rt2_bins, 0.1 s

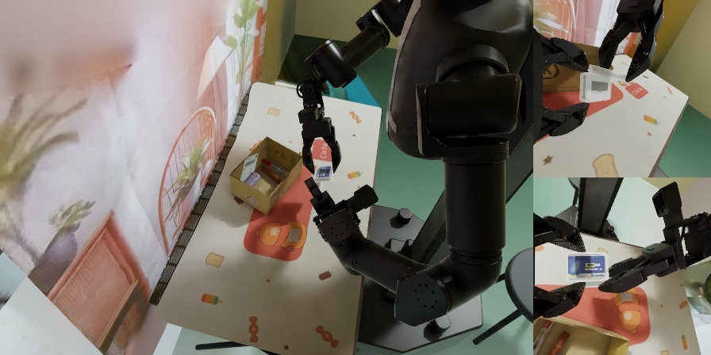R 212 -40 132, -31 50 -81, 95 11 -30, 56. L 231 11 100, 34 -79 -52, -58 26 -77, 56. Camera 184 748 1093, 16 -59 -79, -97 -25 0

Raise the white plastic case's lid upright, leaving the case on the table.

0 128 128 128 127 131 129 137 130 128 128 129 114 123 137
